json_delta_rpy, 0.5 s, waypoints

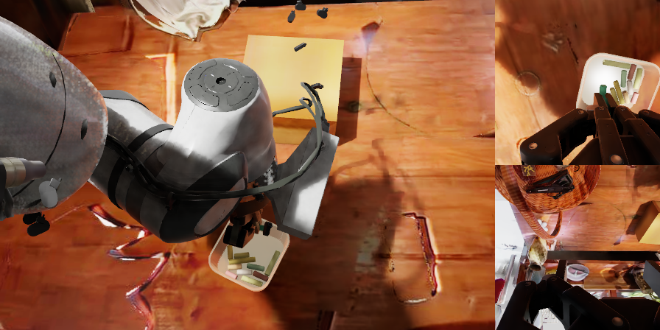R 349 -331 418, 50 2 -87, -2 100 1, 89. L 348 61 71, 2 -1 -100, -96 28 -2, 7. Camera 7 -8 857, 48 9 -87, 4 -100 -8

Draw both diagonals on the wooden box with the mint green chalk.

{"left": {"position": {"x": -8.9, "y": 2.9, "z": -9.2}, "rotation": {"roll": 0.9, "pitch": 1.4, "yaw": 0.4}, "grip": 0.00}}
